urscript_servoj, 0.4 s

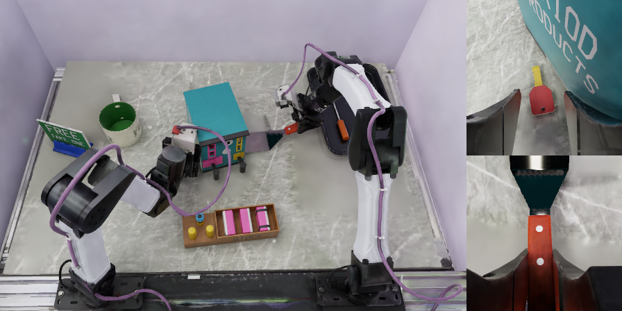R joints 5 135 116 -72 -32 -93, 451 -204 60, -6 53 -84, 99 13 1, 23. L joints -34 105 31 50 -19 -7, 373 120 41, 90 -22 -39, -24 -97 -1, 46. Camera -174 22 975, 50 -3 -87, -2 -100 3
servoj([0.0931, 2.3560, 2.0329, -1.2559, -0.5638, -1.6162]) # right
rq_move(190) # right
servoj([-0.5966, 1.8297, 0.5389, 0.8781, -0.3368, -0.1190]) # left
rq_move(127) # left

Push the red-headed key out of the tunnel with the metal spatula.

servoj([-0.0561, 2.3881, 2.1185, -1.3570, -0.5583, -1.7639]) # right
rq_move(255) # right
servoj([-0.5996, 1.8322, 0.5068, 0.9250, -0.3622, -0.1343]) # left
